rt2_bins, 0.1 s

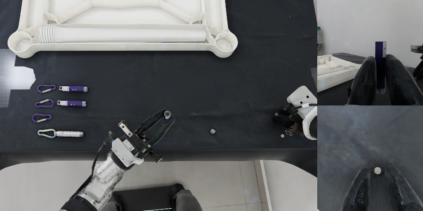R 283 -348 16, 47 33 -82, 57 -82 0, 18. L 277 -49 134, 55 -76 35, -81 -59 1, 12. Camera 149 -8 719, 26 -5 -96, -11 -99 3

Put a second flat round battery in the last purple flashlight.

0 128 128 127 128 128 128 193 128 128 128 128 128 128 255
